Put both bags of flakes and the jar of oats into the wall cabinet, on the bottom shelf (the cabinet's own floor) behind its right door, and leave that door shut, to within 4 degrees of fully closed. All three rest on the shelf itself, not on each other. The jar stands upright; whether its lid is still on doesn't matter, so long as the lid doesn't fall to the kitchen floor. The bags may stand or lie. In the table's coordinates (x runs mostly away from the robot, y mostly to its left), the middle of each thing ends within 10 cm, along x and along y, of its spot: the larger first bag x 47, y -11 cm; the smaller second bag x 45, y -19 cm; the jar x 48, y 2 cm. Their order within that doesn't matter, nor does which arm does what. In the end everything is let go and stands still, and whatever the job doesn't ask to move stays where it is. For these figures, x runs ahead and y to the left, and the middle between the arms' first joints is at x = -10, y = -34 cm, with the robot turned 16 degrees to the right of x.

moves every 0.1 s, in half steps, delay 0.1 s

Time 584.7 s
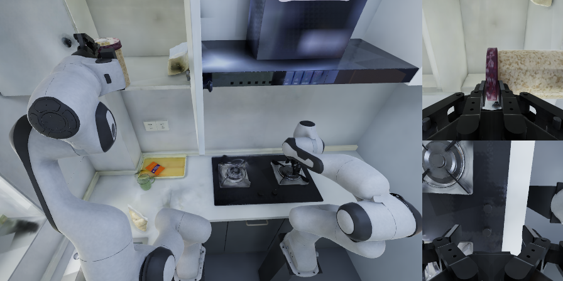C542 R619724432502600498508498400085e624638315 L421543397479500598500600500017e449654292

L497504495
L498506498
L498506498
L496506516
L493506533
L491508563
L489506589
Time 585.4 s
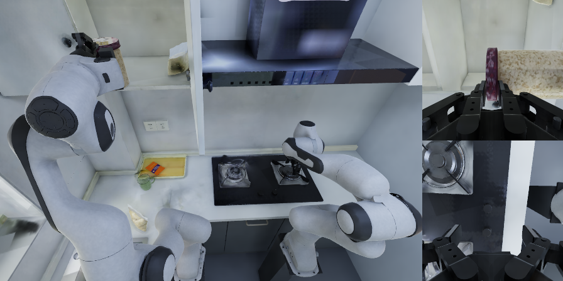C542 R619724432502600498508498400085e624638315 L420543398479501598500600499017e449653292

L490504608
L491504614
L493502602
L492504596
L491504592
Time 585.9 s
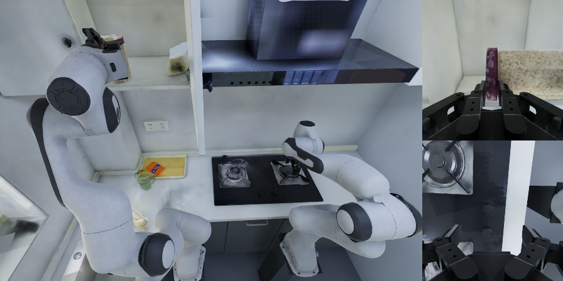C542 R619724432502600498508498400085e624638315 L417545415479502598500600498017e448648299

L490504583
L488506585
L487508589
L488508585
L487512587
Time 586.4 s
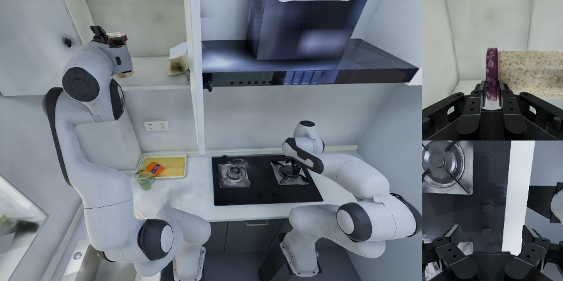C542 R619724432502600498508498400085e624638315 L415547431479502598499600498017e447644306

L487514587
L489514577
L488518569
L490518557
L491518545
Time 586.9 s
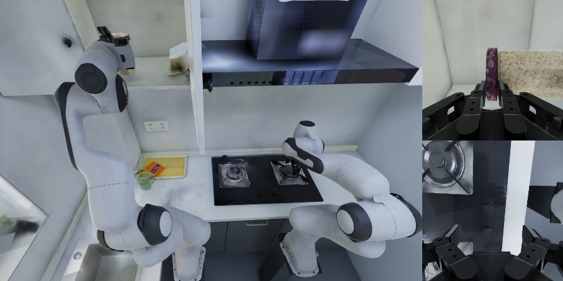C542 R619724432502600498508498400085e624638315 L411551446478502598499600498017e445640313

L498512530
L499514522
L501516518
L502518516505502497490
L502518516
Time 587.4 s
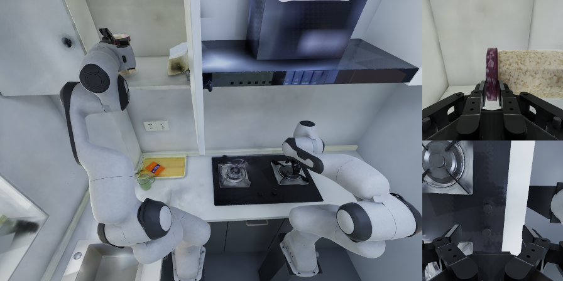C542 R619724432502600498508498400085e624638315 L410554451478502598499600498017e445639316

L504514513
L504514511507502497490
L504516511506502499490
L505520509505502497490
L505518507
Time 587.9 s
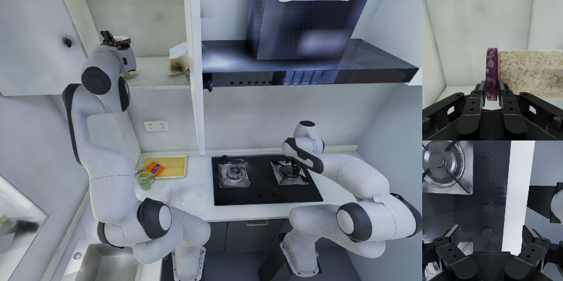C542 R619724432502600498508498400085e624638315 L409556453478502598499600498017e445639316

L506514503
L506512501
L506512501
L506512501
L506512501
L506510499
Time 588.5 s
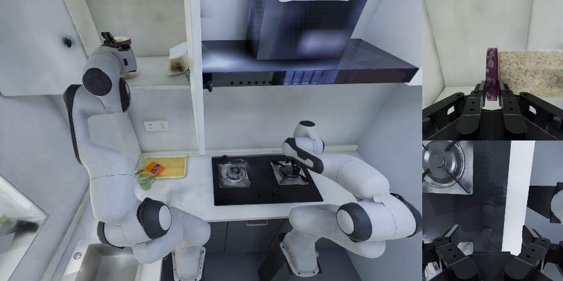C542 R619724432502600498508498400085e624638315 L409557454478501598500600499017e445640316

L505510497
L501508494
L501508494
L501506494
L500506498
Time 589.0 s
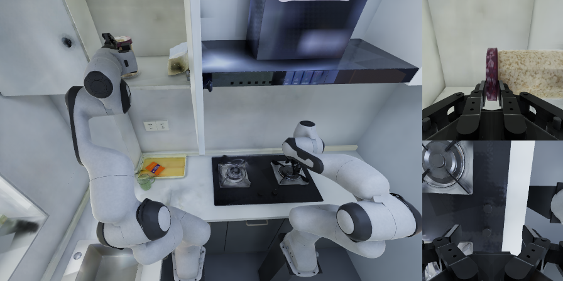C542 R619724432502600498508498400085e624638315 L409557454479500598501600501017e444640315

L502506500
L502506502
L502506502
L502506502
L502506502
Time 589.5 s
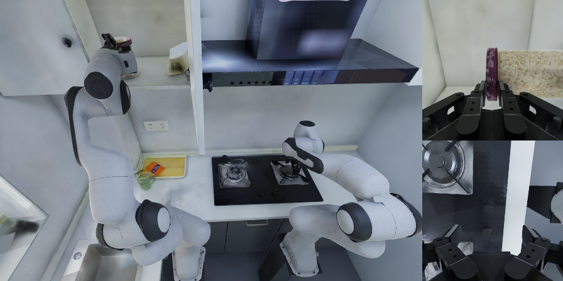C542 R619724432502600498508498400085e624638315 L409557454479499598500600501017e444640314

L502506502498500500523
L502506500498500500523
L502506500498500500523
L502506498498500500514
L505506468
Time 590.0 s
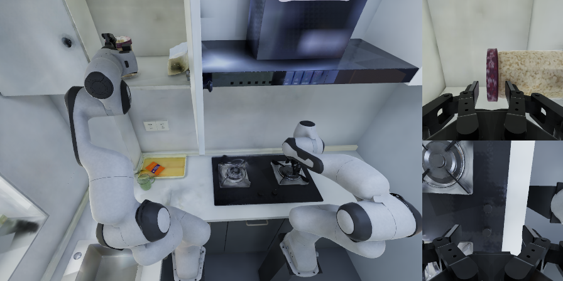C542 R619724432502600498508498400085e624638315 L410558454479500598500600500039e444641314

L509506439
L507506438
L503522426494502499500
L497540421490504497500
L496552417486508498500
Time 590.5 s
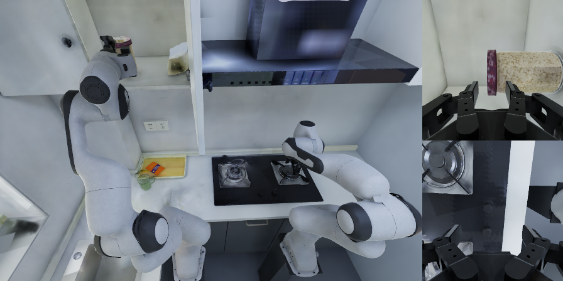C542 R619724432502600498508498400085e624638315 L412558445481501598501600499040e443644308

L495542437490506499500
L492554444486510500500
L491568452482512499500
L490580456478516499500
L497562467486516498500
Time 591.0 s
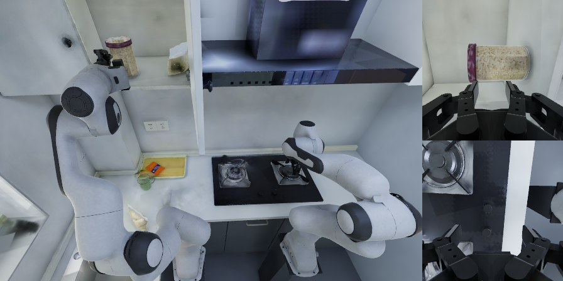C542 R619724432502600498508498400085e624638315 L410568433485512598504599488040e440652299

L498564471486520498500
L496572475482524495500
L492582475479528495500
L495562481484524496500
L495562481487526494526
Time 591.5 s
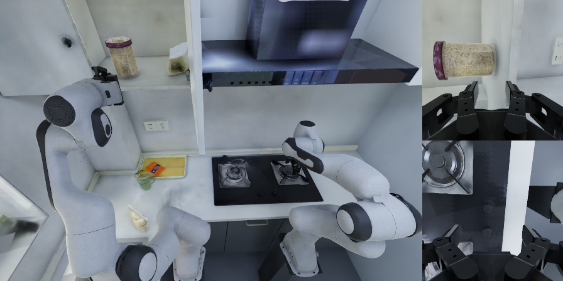C542 R619724432502600498508498400085e624638315 L407583426493526596504597474040e436658294

L496568483485526494526
L495578481481528493524e481524489
L496558485487524494511
L496558485487524494500
L496564483487526494500
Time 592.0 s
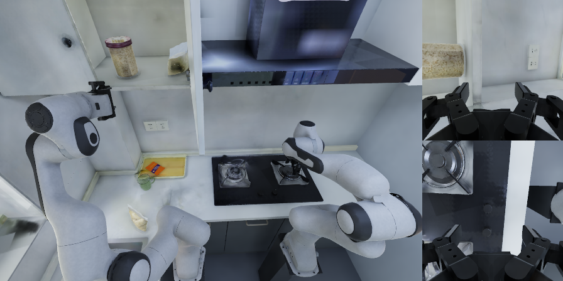C542 R619724432502600498508498400085e624638315 L403597422504539592504592461066e431664292

L497574481483528493500
L500554486489524494500
L498554488489524492500
L500560486487526492500
L498570484483528491500
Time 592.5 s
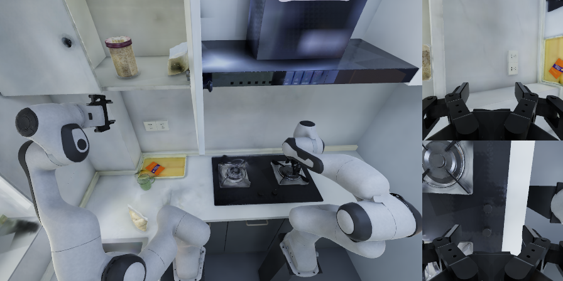C542 R619724432502600498508498400085e624638315 L401612419514550585502586449066e428668291

L500550488489524492500
L500550488489524490500
L500554486487526490500
L498564484485528490500
L498544488491524491500
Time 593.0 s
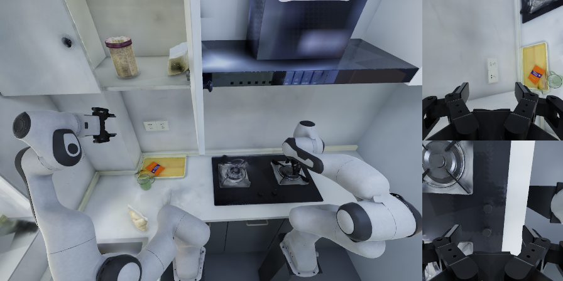C542 R619724432502600498508498400085e624638315 L399628416525562575498577437066e425671291

L498544488492524489500
L500548486488524486500
L498560484484526486500
L499538490490522488500
L497538490490522486500
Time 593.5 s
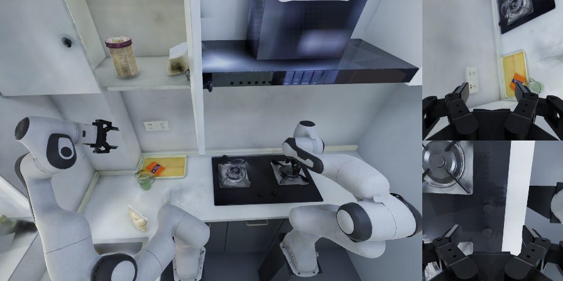C542 R619724432502600498508498400085e624638315 L397644413536570562494568427066e422673292

L500542488490522486500
L498554486486524486500e492490515
L497536490492518487500e496488514
L497540490490518486500
L497546490488518488500
